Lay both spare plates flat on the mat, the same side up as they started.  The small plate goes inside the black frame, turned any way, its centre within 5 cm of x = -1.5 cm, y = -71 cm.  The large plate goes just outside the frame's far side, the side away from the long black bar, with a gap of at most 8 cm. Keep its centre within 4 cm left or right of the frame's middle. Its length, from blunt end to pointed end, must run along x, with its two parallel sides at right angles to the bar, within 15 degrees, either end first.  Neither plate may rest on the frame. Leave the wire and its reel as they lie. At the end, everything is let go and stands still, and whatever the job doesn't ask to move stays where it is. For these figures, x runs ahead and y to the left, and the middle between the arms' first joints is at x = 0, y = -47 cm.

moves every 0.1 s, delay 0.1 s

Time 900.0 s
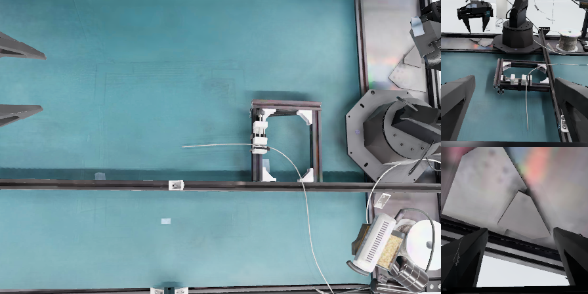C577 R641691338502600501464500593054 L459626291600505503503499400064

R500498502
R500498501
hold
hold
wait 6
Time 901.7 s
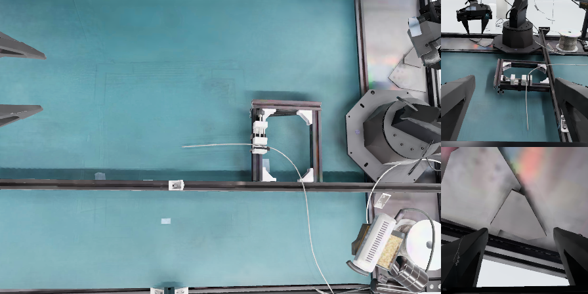C577 R641694339502600503464498593054 L459626291600505503503499400064

R496518495
R496515494
R497512494
R496510493
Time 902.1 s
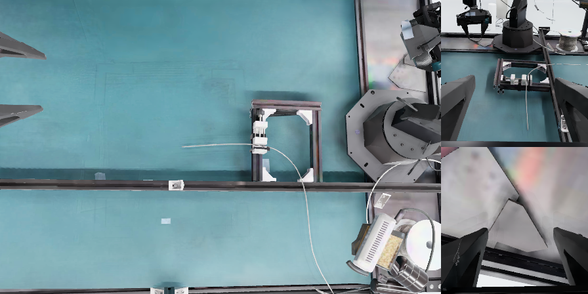C577 R641699340503600503465498594054 L459627291600505503503499400064

R497509494
R496507494
R496505494
R496504494
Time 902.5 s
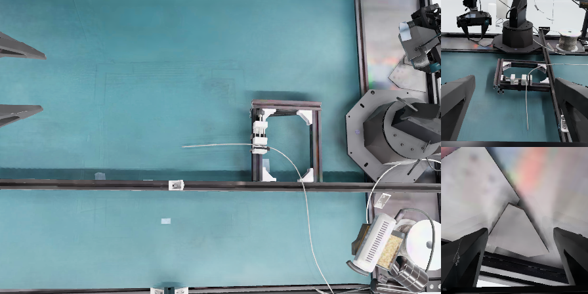C577 R641700340503600503465498594054 L459627291600505503503499400064

R497504494
R497504494
R497503495
R498502496
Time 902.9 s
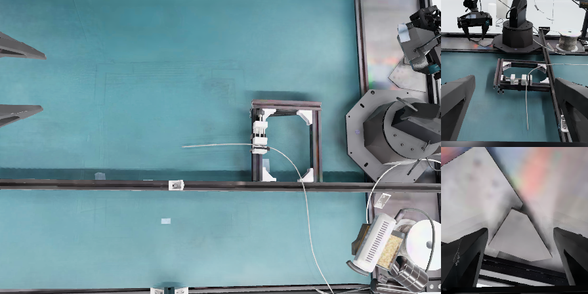C577 R641701339502600502465499594054 L459627291600505503503499400064

R499501498
hold
hold
hold
R500500500500500500461
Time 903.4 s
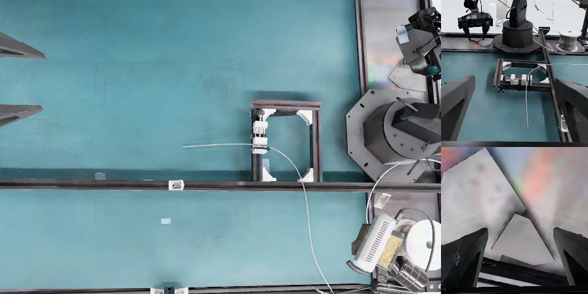C577 R640702338502600501465500594054 L459627291600505503503499400064

R500500500500500500461
R501500500500500500475
R500500501500500500479
R501500500500500500479
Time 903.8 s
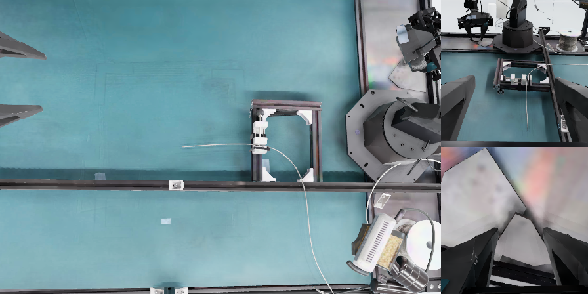C577 R640702338502600501465500594037 L459627291600505503503499400064

R500500500500500500479
R500494500
R500487501
R501474502
R501463503
R502471505
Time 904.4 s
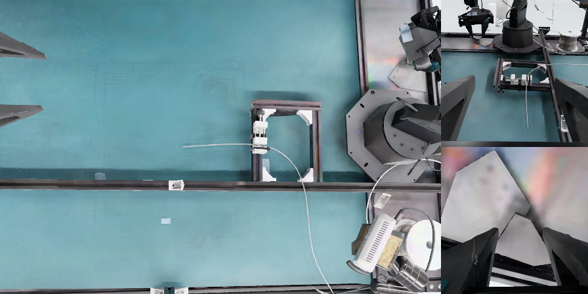C577 R640697337502600500465501594037 L459627291600505503503499400064

R502485504
R503493506
R503494506
R503495507
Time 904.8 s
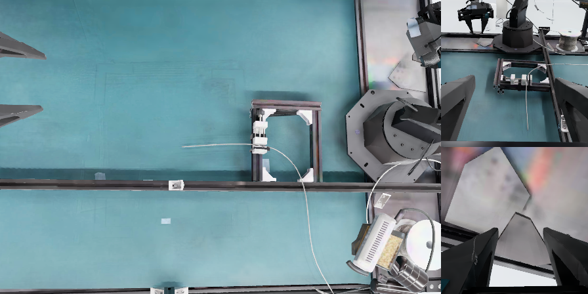C577 R640692337502600500465501594037 L459627291600505503503499400064

R502496505
R501498503
hold
hold
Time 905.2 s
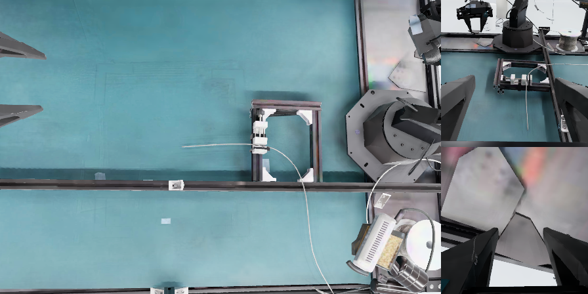C577 R640691338502600501465500594037 L459627291600505503503499400064

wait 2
R491498499
R481496497500499500490
R461493492499497501490
R447492485498495501490
R434489482499494501490
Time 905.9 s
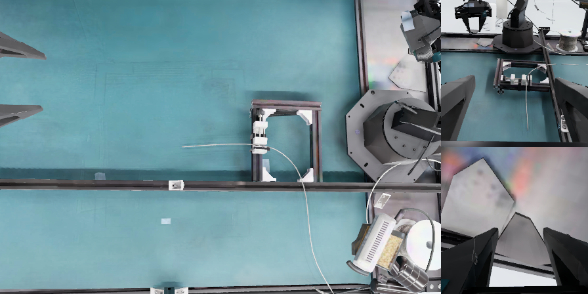C577 R632688338502600502465499594037 L459626291600505503503499400064

R428488480498494501490
R426487477498493500490
R427488475498493500490
R429487472499493500490
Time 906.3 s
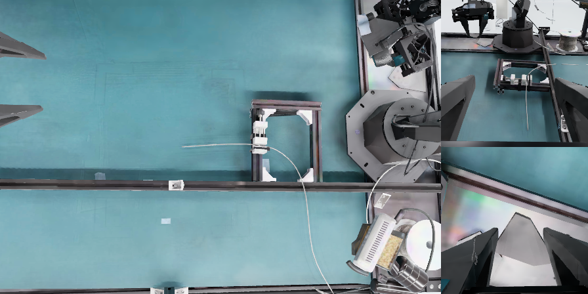C577 R607683332501600502461499592037 L459626291600505503503499400064

R431486469499493500490
R437489459499493500490
R441491452500493500490
R451495442500494500490
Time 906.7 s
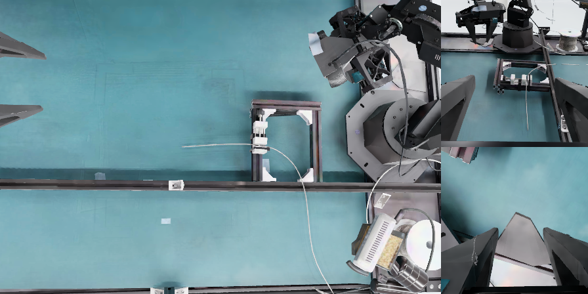C577 R583678320501600502456499590037 L459626291600505503503499400064

R458497435500494500490
R466500437500494500490
R472503440500494500490
R479507456500495501490
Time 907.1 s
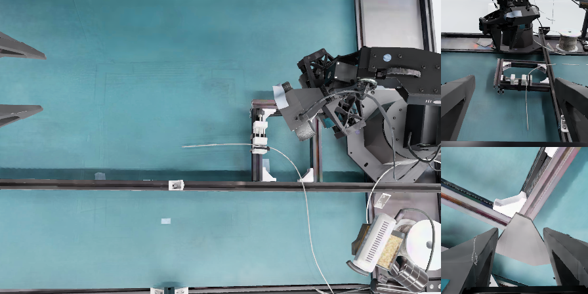C577 R569677298501600502451499587037 L459626291600505503503499400064

R484511469500496501490
R490513484
R493513491
R496509496
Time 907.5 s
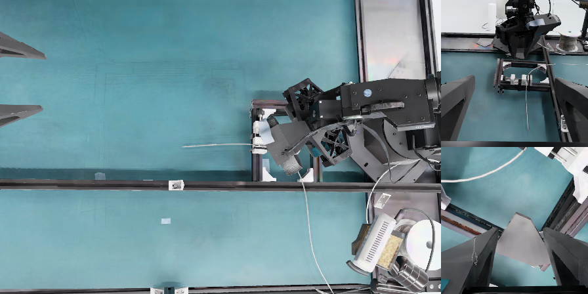C577 R564681288500600502449499586037 L459626291600505503503499400064

R499506497
R501504499
R501503499
R501503499
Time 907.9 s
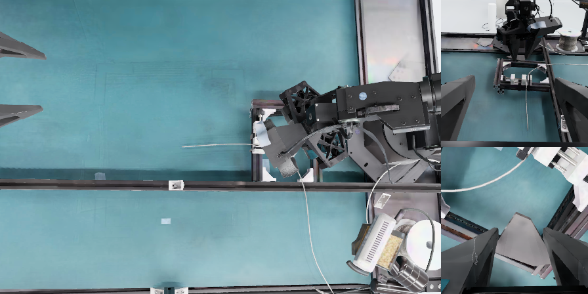C577 R563682287499600502449498586037 L459627291600505503503499400064

R501503499
R501502499
R503502499
R502501499
R502501500
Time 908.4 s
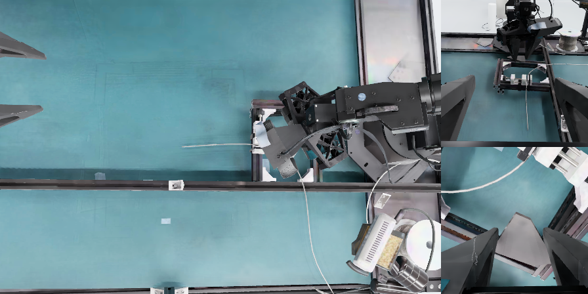C577 R563682287500600502448499586037 L459627291600505503503499400064

R500501500
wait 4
R501508501
R502516501500501499490
R502524501
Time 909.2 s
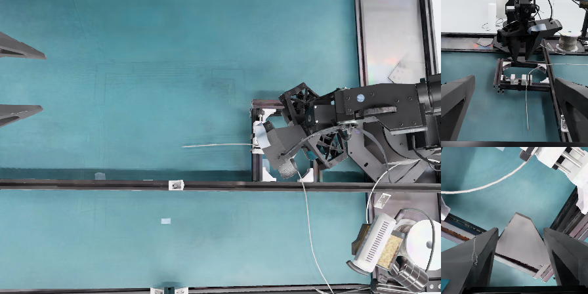C577 R564684287500600501448499586037 L459627291600505503503499400064

R502527501
R502525501
R501522500
R501519500
